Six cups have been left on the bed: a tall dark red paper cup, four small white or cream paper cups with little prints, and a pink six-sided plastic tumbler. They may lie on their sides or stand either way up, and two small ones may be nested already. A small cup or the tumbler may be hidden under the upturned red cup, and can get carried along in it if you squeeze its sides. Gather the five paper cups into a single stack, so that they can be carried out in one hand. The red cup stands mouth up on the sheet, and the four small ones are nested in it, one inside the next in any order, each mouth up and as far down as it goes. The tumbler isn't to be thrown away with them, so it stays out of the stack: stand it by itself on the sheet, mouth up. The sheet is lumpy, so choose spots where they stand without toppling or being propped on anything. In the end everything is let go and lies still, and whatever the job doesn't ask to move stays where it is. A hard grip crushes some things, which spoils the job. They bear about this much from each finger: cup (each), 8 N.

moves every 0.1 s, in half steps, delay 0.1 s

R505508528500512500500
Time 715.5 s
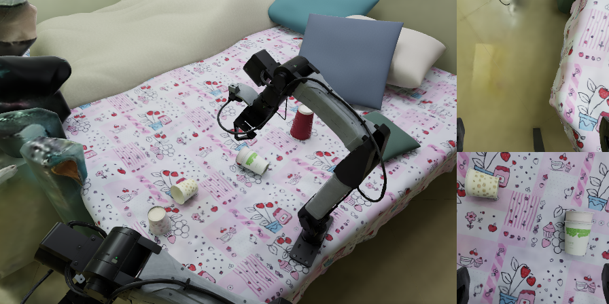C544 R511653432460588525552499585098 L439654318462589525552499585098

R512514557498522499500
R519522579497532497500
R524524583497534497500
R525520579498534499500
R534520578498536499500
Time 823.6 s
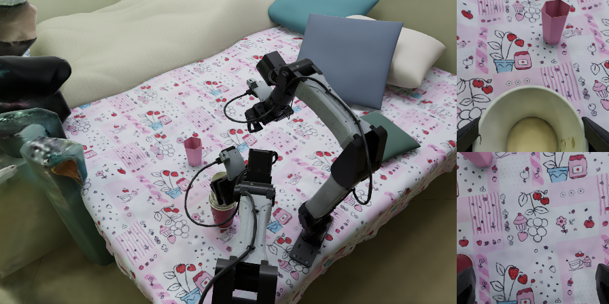C544 R523661444474591533580502560089 L495676402453557567583503556070

L497532503
L497524503
L496520505
L498518506
L496522505
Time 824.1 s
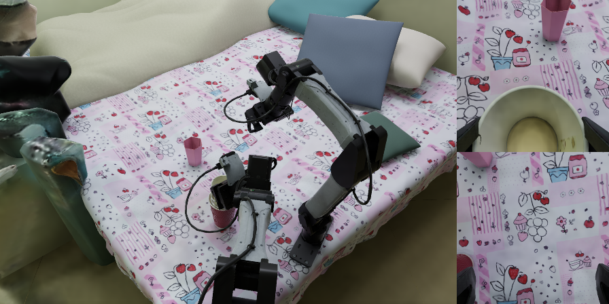C544 R523661444474591533580502560089 L495680402453557567583503556070

L496524505
L498524506
L496524507
L496522507
L496518505
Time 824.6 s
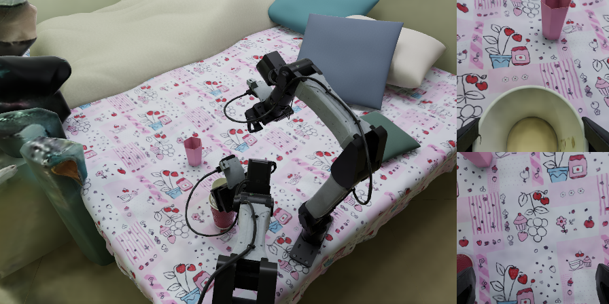C544 R523661444474591533580502560089 L495683402453556568583502556070

L498516506
L496514507
L496514507
L496514507
L496516505
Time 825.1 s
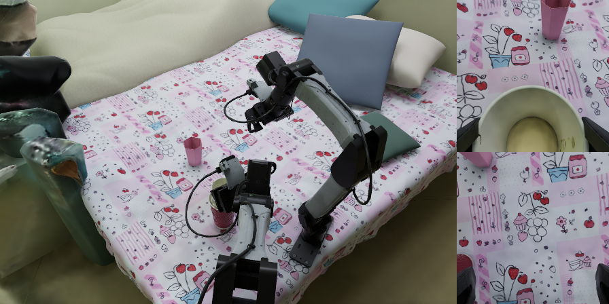C544 R523661444474591533580502560089 L495683402453556568583502556070

L497516503
L500512503
L500506503
hold
hold
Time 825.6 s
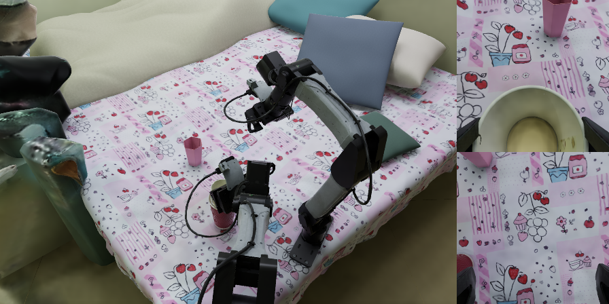C544 R523661444474591533580502560089 L494685402452557567583503556070

hold
hold
L502500501500502500520
L502500501500502500520
L500500500500500500510
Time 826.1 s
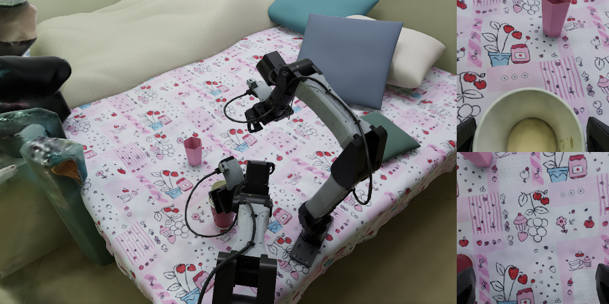C544 R523661444474591533580502560089 L495685403453557567583502556089

hold
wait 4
L513478482
L525456464
L530424455503504500500
L535386459514506496500
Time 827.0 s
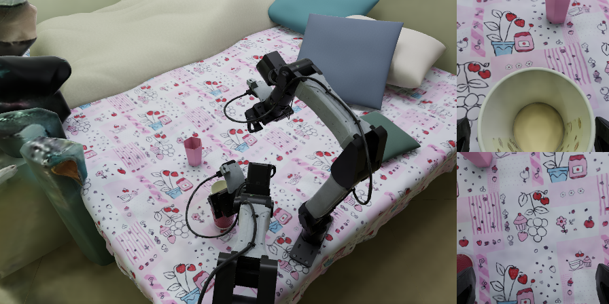C544 R523661444474591533580502560089 L497687397454563563584509554089

L527350462518516494500
L523332464516528493500
L523330454514540493500
L527332447514550493500
L527346434513552498500
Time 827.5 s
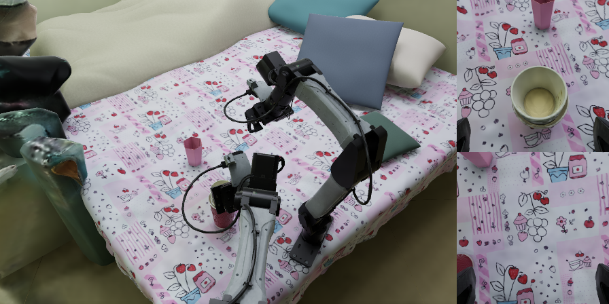C544 R523661444474591533580502560089 L500662387466563569591505540089

L530352424514554499500
L534362413517556501500
L535366406519556503500
L536384410517550504500
L536400420517544504500
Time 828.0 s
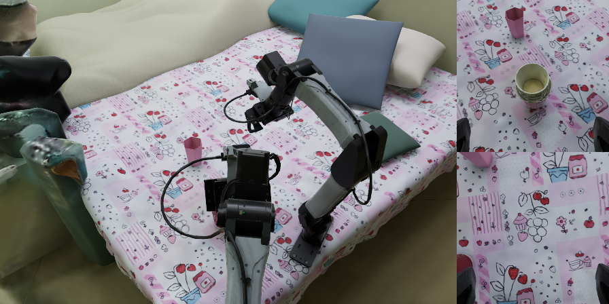C544 R523661444474591533580502560089 L503640370487560579599505512089

L527432449516532503500
L518456473513520500500
L513470485508512499500
L510472488508508499500
L508472488508506499500
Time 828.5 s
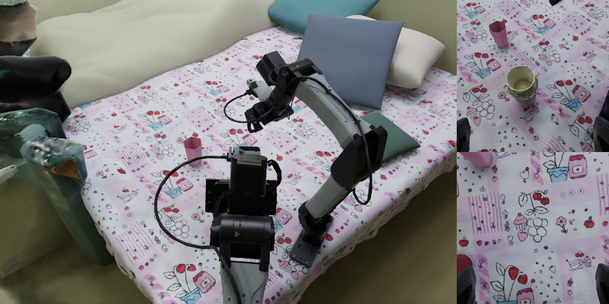C544 R523661444474591533580502560089 L505635365496558581600506501089

L506472490508506499500
L505474488507504498500
L503480490506502500500
L501490493
L501498498
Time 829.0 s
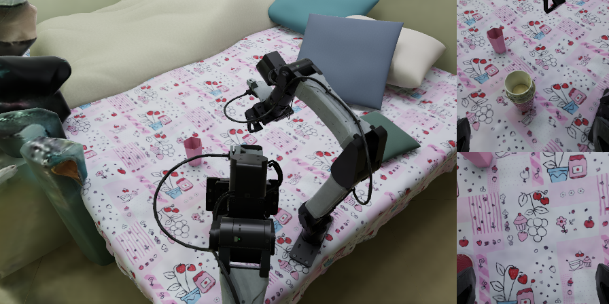C544 R523661444474591533580502560089 L506632363498555584600505499089

hold
hold
hold
hold
hold
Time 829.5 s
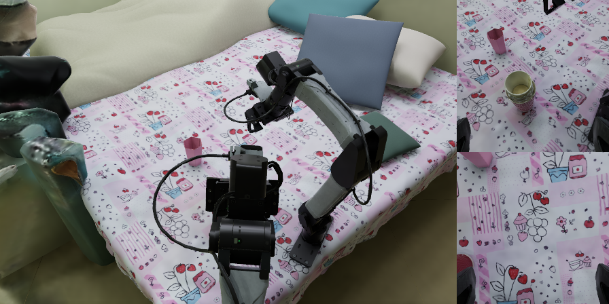C544 R523661444474591533580502560089 L506632363498555584600505499089

hold
hold
hold
hold
hold
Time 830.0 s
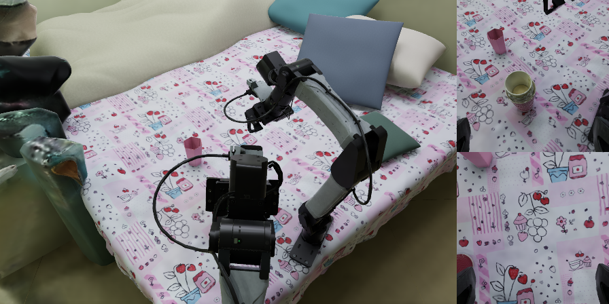C544 R523661444474591533580502560089 L506632363498555584600505499089

hold
hold
hold
hold
hold
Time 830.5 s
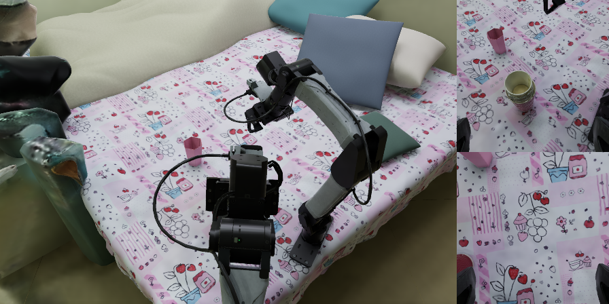C544 R523661444474591533580502560089 L506632363498555583600505499089

done
